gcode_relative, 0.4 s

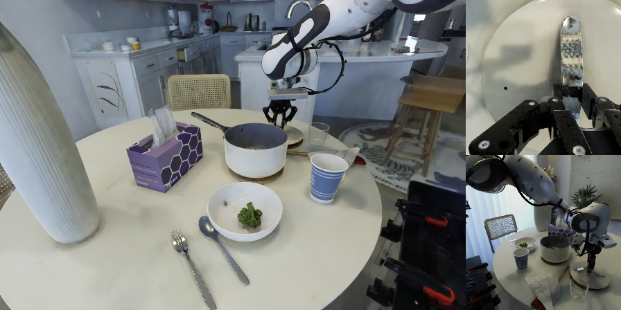R 656 -327 48, -2 0 -100, 84 55 -2, 22. Camera 300 504 435, 50 -71 -50, -82 -57 -2

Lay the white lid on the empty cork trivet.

G91 G1 X-0.2 Y0.5 Z-0.4 A-0.2 B-0.4 C0.1 S0.0
